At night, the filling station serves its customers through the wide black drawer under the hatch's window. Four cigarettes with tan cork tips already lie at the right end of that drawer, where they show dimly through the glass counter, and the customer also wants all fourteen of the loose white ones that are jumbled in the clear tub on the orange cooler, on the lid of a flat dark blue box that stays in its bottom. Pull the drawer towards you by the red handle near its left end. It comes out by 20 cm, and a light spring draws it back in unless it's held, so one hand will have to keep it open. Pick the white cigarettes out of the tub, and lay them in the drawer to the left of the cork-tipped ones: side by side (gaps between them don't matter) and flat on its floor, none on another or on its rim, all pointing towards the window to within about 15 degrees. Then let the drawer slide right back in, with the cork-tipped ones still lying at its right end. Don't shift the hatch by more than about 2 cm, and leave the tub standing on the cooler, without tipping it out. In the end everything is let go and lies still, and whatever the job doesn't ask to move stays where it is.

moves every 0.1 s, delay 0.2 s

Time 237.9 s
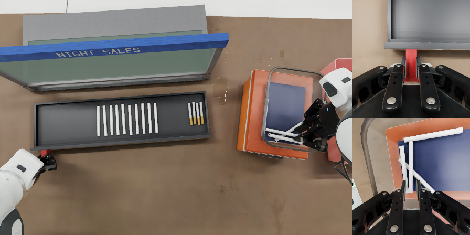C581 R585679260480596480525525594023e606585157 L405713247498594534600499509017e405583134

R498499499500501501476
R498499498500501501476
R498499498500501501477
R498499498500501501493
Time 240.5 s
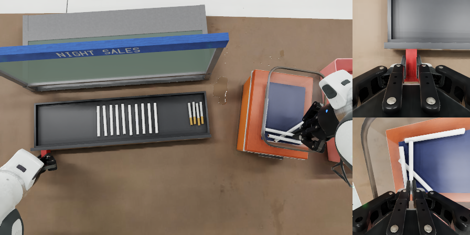C581 R584677260479596481525524594007e606585155 L405713247498594534600499509017e405583134

R492432501501509499493
R483434502502517498493
R469455503502520497493
R459473502502520497493
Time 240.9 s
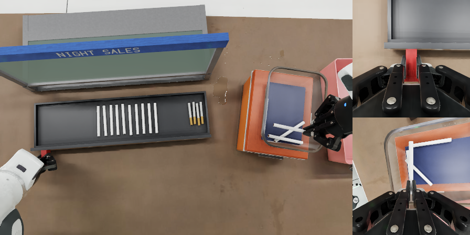C581 R583659261478596485531521593007e605584152 L405713247498594534600499509017e405583134

R454488503501518498493
R452501506502519498493
R453508507502520498493
R462511505502518498493
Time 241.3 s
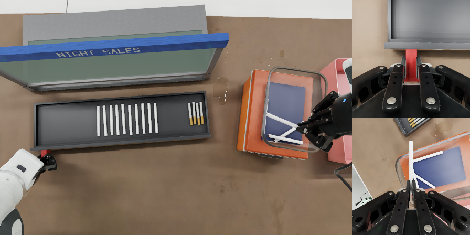C581 R568651262478597494550517585007e604583148 L405713247498594534600499509017e405583134

R463516504502517498493
R463520504502517498493
R461522504503517498493
R471519503502513497493
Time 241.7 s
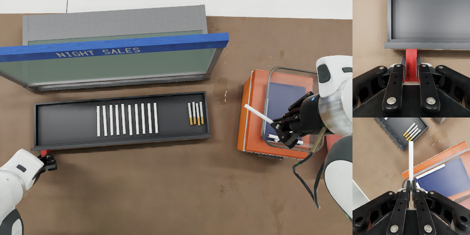C581 R557654264477597500563515577007e602583148 L405713247498594534600499509017e405583134

R471521504502512497493
R471523506502512496493
R467526509502513495493
R474524508501509495493
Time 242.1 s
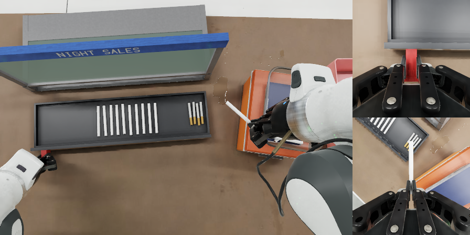C581 R545659264477597506573514567007e600584148 L405713247498594534600499509017e405583134

R471527510501509495493
R470529513502509496493
R465532515502511495493
R472527512501508496493
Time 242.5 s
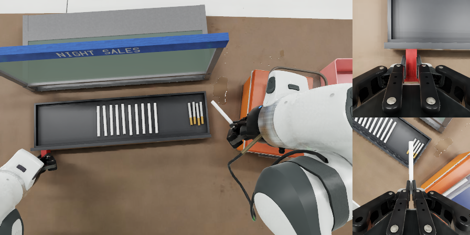C581 R536664264479597509580512559007e599584150 L405713247498594534600499509017e405583134

R470528512501508496493
R469528514502508496493
R464530516502509496493
R469526514502507497493
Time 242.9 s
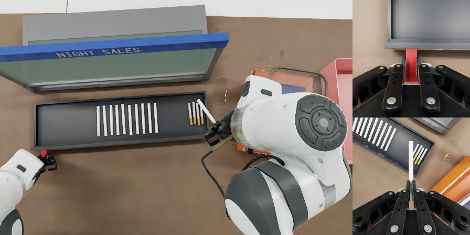C581 R528670265481597512584510553007e597585154 L405713247498594534600499509017e405583134

R467527515502507497493
R466528517502508497493
R461530518502510497493
R467525516502508497493
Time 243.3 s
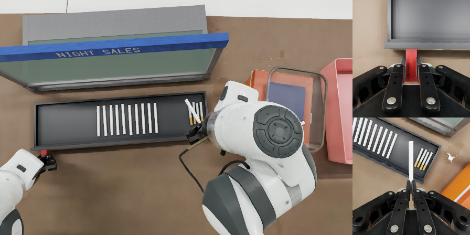C581 R519677266483597515588508546007e594587159 L405713247498594534600499509017e405583134

R466528517502509497493
R465530518502510497493
R462534518503512497493
R468529517503510498493
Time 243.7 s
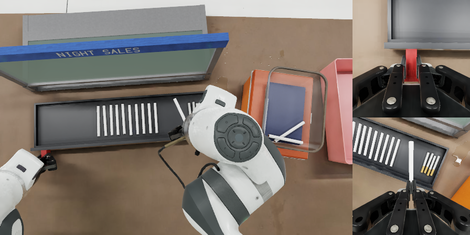C581 R510684267487598518592506538007e590590165 L405713247498594534600499509017e405583134

R469532518503512498493
R470535519504515497493
R472535519504516497493
R474538517505517497493
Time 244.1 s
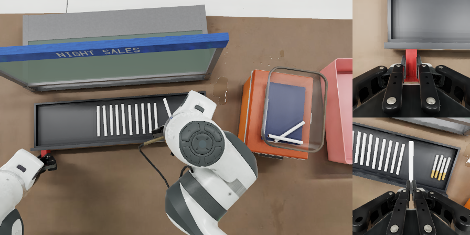C581 R501691268490597521596504527007e585594170 L405713247498594534600499508017e405583134

R480540517505518497493
R487540516505513497493
R492537514504508498493
R495533513503503498493
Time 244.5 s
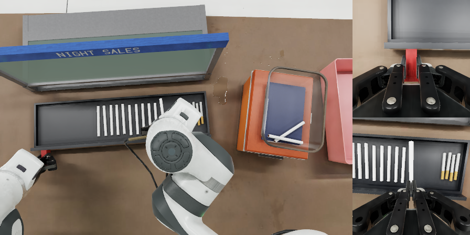C581 R495701269496597525599502510007e580599174 L405713247498594534600499508017e405583134

R498524512502502498493
R499520510
R498518508502501498493
R497517507503501499493
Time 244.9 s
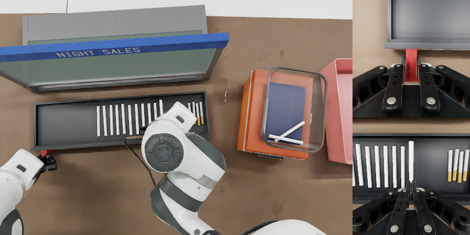C581 R495708270496597525600502508007e577601177 L405713247498594534600499508017e405583134

R497516507503500499493
R498517506503500498493
R500518505502500498493
R500519504
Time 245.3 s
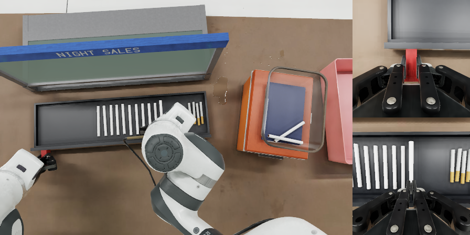C581 R494710270496597525600502508007e577602177 L405713247498594534600499508017e405583134

R500519504
R500516505502501498493
R500514505503501498493
R499511506503501498493
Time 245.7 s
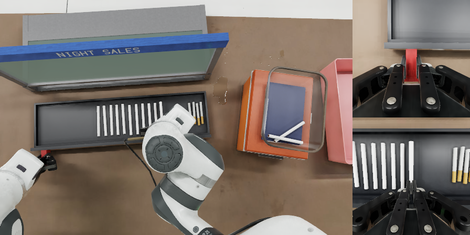C581 R495712269496597525600502508007e576602178 L405713247498594534600499508017e405583134

R499510506503500498493
R499510506
R500510506
R499509505
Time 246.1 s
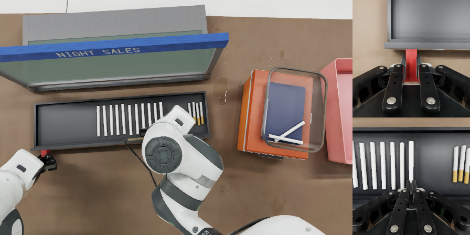C581 R495713269497596526600501508007e576603178 L405713247498594534600499508017e405583134

R499507504
R498503504
R498499503
R498497503
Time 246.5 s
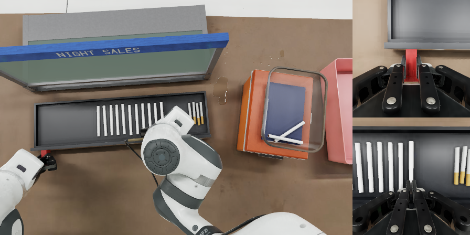C581 R495716270498596527600500508007e575604179 L405713247498594534600499508017e405583134

R499497502
hold
hold
hold
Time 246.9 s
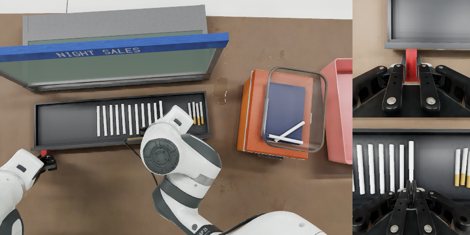C581 R494715271497596528600500508007e575604179 L405713247498594534600499508017e405583134

hold
R501501499499501500514
R501500500499501500507
R500500500499500500507
hold
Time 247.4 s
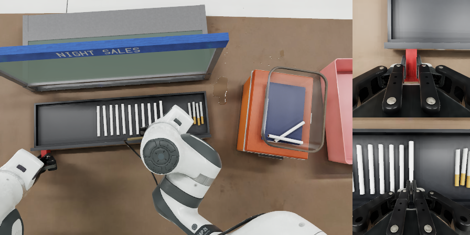C581 R495715271498596528600500508016e575604179 L405713247498594534600499508017e405583134

hold
hold
hold
hold
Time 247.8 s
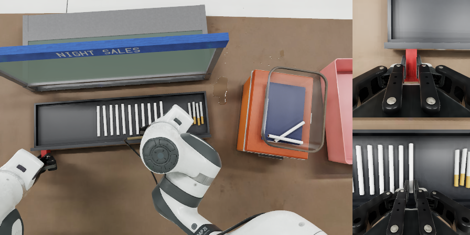C581 R495715271498596528600500507014e575604179 L405713247498594534600499508017e405583134

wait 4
R500488499
R500477499
R501469498498506500500
R504464496496513500500
R509459494494520500500
R513457492494524500500
R517454491494526500500
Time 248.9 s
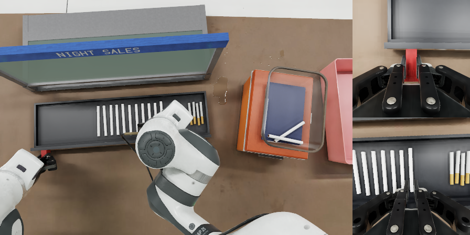C581 R495707272501597524600499499014e575604178 L405713247498594534600499508017e405583134

R521452490494527500500
R528447490493528500500
R534443491493528499500
R540437492494528499500
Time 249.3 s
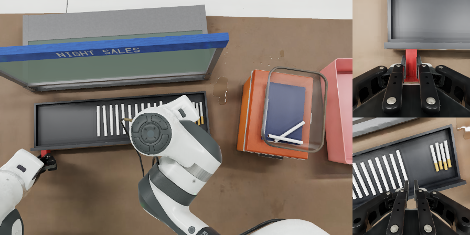C581 R500695270507598516596497474014e577601176 L405713247498594534600499508017e405583134

R543434491494527499500
R542441491494527500500
R539448491494528500500
R537458492494528500500
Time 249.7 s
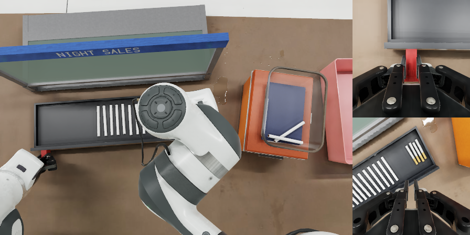C581 R511677269512599506586492450014e579599174 L405713247498594534600499508017e405583134

R535465492494528500500
R536470493494528500500
R537472493494529500500
R540474492494529500500
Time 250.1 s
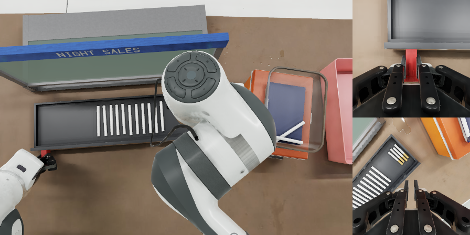C581 R523665267514599494568486428014e583597173 L405713247498594534600499508017e405583134

R541476491494529500500
R543479490494529500500
R544482490493529500500
R546486489493529499500
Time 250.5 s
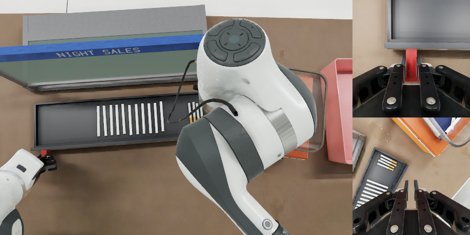C581 R533660266512598485549481415014e585597174 L405713247498594534600499508017e405583134

R547489489493529499500
R548493489494528499500
R548496488494528499500
R537498487496521500500
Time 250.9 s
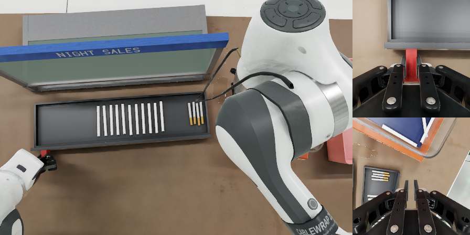C581 R546657265508596475524474407014e589596175 L405713247498594534600499508017e405583134

R534501485496519500500
R530502484496517500500
R528502483496517500500
R526502484497516500500
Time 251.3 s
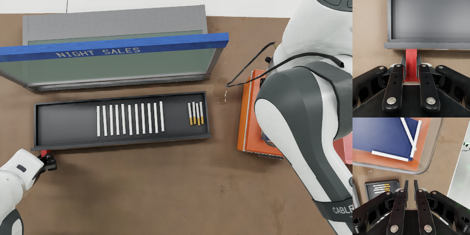C581 R557657265504595469507469405014e593595175 L405713247498594534600499508017e405583134

R519501486498512500500
R516501486499510500500
R514500486499509500500
R513500487499509500500
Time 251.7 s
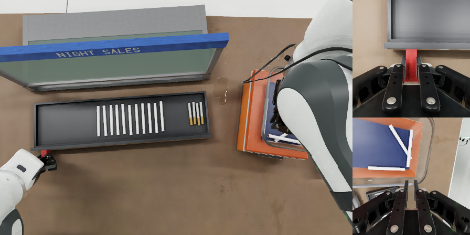C581 R563658264501594466496466406014e595594174 L405713247498594534600499508017e405583134

R513500488499509500500
R514501488499509501500
R513501488499509501500
R513501488499508501500
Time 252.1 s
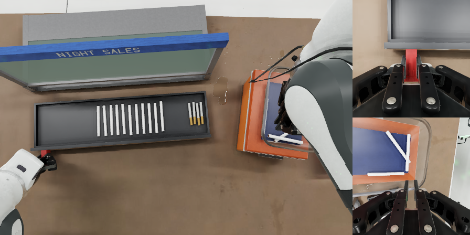C581 R565659264500594465492465407014e596593173 L405713247498594534600499508017e405583134

R510499488500507501500
R507499488500506501500
R504498489500505500500
R503498489501505500500
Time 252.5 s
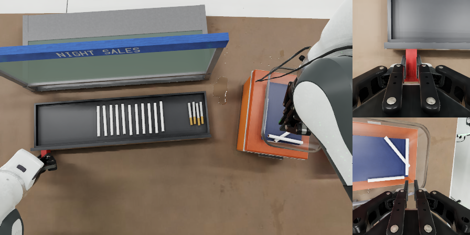C581 R568660263499593464489464407014e597593173 L405713247498594534600499508017e405583134

R503498490501504500500
R503498490501504501500
R503499491501503501500
R502501493
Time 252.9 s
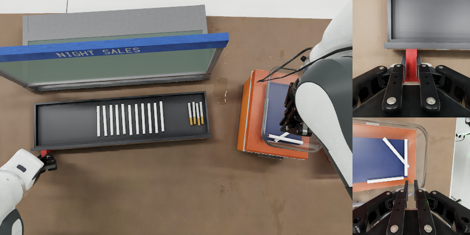C581 R568659262498593464487464407014e597592172 L405713247498594534600499508017e405583134

R502503495
R500505498
R500504501
R499503502
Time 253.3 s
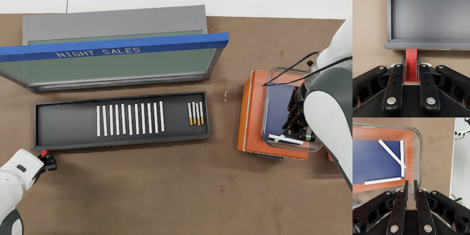C581 R569659260497594465486465407014e598591169 L405713247498594534600499508017e405583134

R499500503
R499499503
R499499503
R499499503
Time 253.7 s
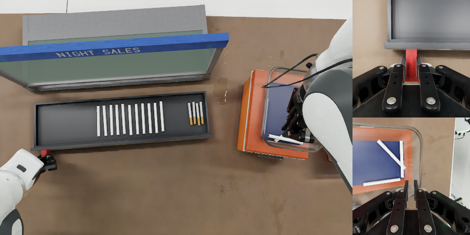C581 R569659260497594465486465408014e598591169 L405713247498594534600499508017e405583134

R499499503
R499499503
R499499503
R499500503
R500501502
R500501502
R500502501
hold
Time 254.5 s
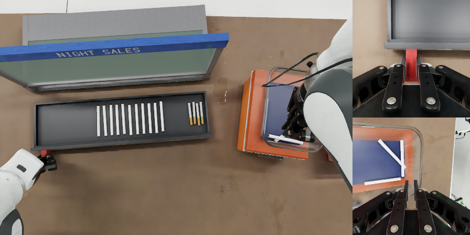C581 R569659260497594465486465407014e598591169 L405713247498594534600499508017e405583134

hold
hold
hold
R500498499
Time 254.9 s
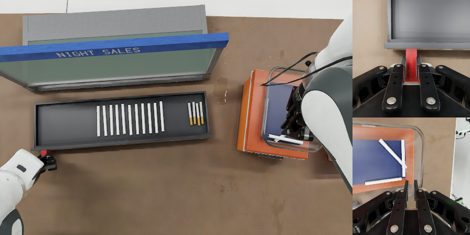C581 R568659261497594465486465407014e598591170 L405713247498594534600499508017e405583134

R500499499
hold
hold
hold
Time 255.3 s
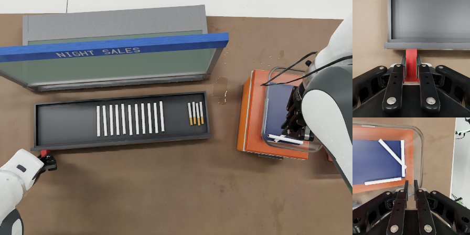C581 R569659261497593465486465408014e598591170 L405713247498594534600499508017e405583134

R500514499
R500528500
R500539500
R500543499
R500540498
R500532497
R500525496
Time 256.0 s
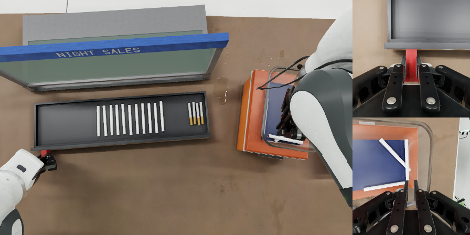C581 R569670261497593463485463408014e597592171 L405713247498594534600499508017e405583134

R499519495
R499516495
R499512495
R499511495
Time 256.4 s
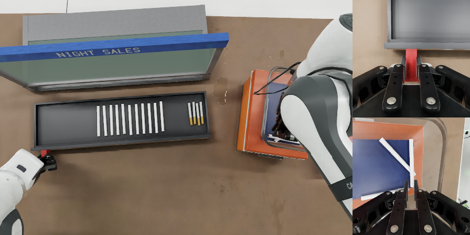C581 R569676261497593463484463408014e597592172 L405713247498594534600499508017e405583134

R499511494
R499512494
R499510494
R499507494
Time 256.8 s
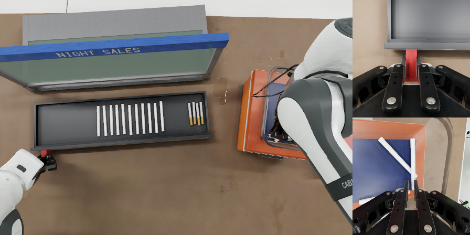C581 R569679260497593463484463408014e597592171 L405713247498594534600499508017e405583134

R499505494
R499503495
R499503495
R499503495
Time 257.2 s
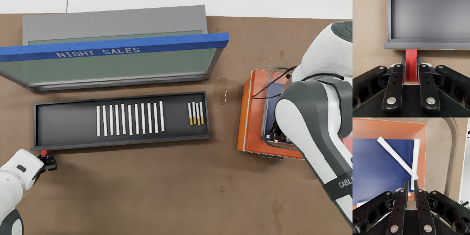C581 R569680260497593463485463408014e597592171 L405713247498594534600499508017e405583134

R499503495
R499503494
R499503494
R499503494500500500486
R499503495499500500486
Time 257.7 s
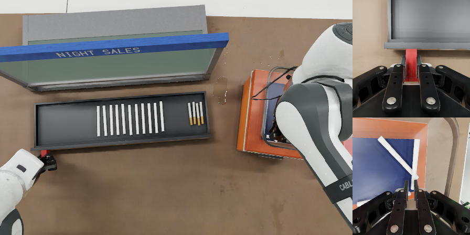C581 R569680260497594465486465407014e597591170 L405713247498594534600499508017e405583134

R500501498499500500486
R501498501500500500493
R501498501500500500493
R501498501500500500493
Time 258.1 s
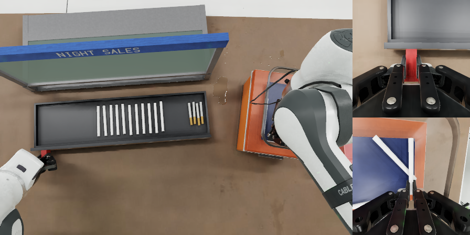C581 R568681259497593464486464408008e598591169 L405713247498594534600499508017e405583134

R501498501
R501498501
R501498501
R501498501
R501498501
R501498501
R500498501
R501498501
R501498501
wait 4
R501488502
R500476504
R500454504
R500438504
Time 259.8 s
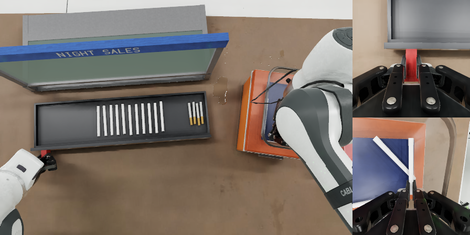C581 R569678259497593464486464408007e598591169 L405713247498594534600499508017e405583134

R498435504502494500493
R496439504504489501493
R487453505505481501493
R480466506506477500493
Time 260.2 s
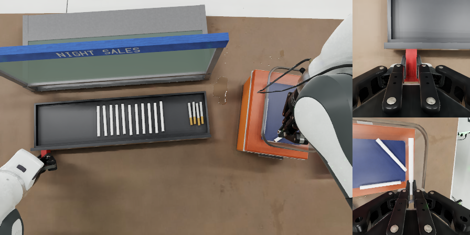C581 R568657259497594466493466406007e598590168 L405713247498594534600499508017e405583134

R470480508506474499493
R463490510506473498493
R470498510505480497493
R471505512505480497493
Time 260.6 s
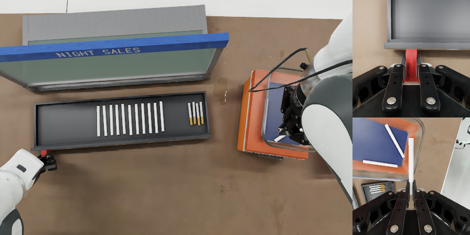C581 R560649259499596471515471405007e597590167 L405713247498594534600499508017e405583134

R472510515506478498493
R469516518507474498493
R464520519508473499493
R461525519508473499493
